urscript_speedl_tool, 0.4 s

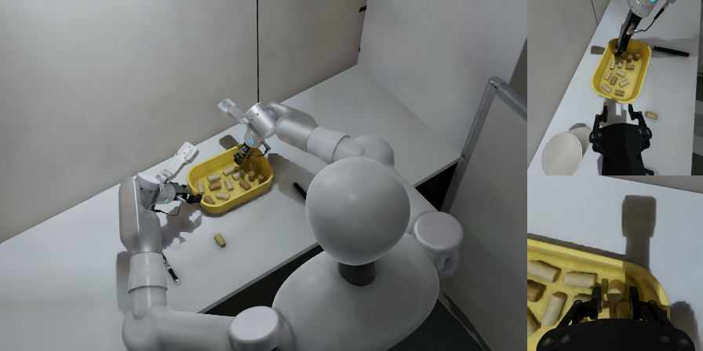R -61 1642 1262, -23 94 24, 72 0 70, 31. L -206 1571 1083, 36 76 53, 83 0 -56, 48. Camera 1695, 0 81 59, 100 0 0

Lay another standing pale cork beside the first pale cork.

speedl(in_tool([-0.004, 0.000, 0.011, 0.00, -0.02, 0.00]), a=5) # right
rq_move(207) # right
speedl(in_tool([0.000, 0.000, 0.000, 0.00, 0.00, 0.00]), a=5) # left
rq_move(83) # left
